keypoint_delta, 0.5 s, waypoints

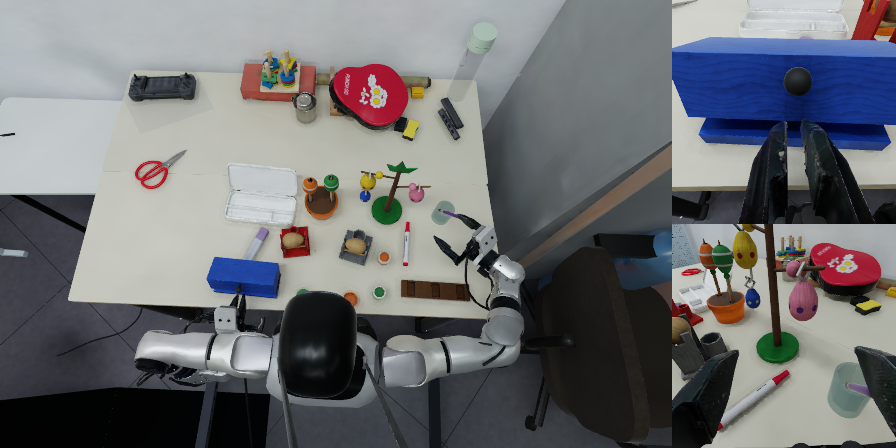R 279 853 313, -67 17 73, 74 1 67, 82. L -249 950 154, 7 34 94, 100 -1 -7, 10. Camera 1004, 0 94 35, 100 0 0

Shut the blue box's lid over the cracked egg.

R500500500497500497504501503 L497433502528544475478543482
